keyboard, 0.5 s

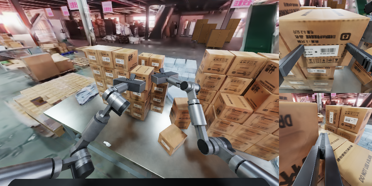R 116 306 691, -37 17 91, 93 -1 38, 0. L -5 301 565, 37 28 89, 92 -1 -38, 78. Base. Head 0 36. Camera 754, 0 58 81, 100 0 0

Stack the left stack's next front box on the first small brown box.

R> d22 r2 s19 i1 e4 l1 L> d12 r2 s14 e3 x2
